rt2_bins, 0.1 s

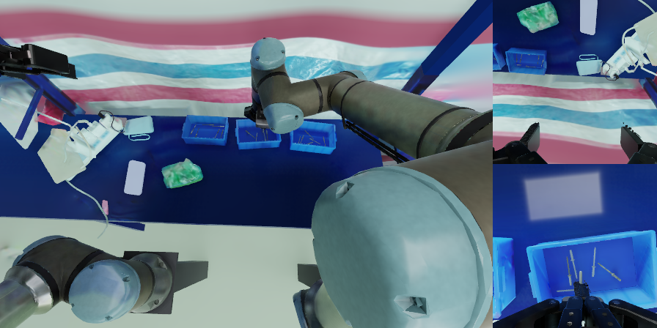R 487 -32 61, 4 0 -100, 6 100 0, 1. L 369 364 433, 49 0 -87, -2 100 -2, 88. Camera 74 -5 768, 36 4 -93, 3 -100 -3

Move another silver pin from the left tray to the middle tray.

0 127 128 124 128 129 133 255 128 128 128 128 128 128 0
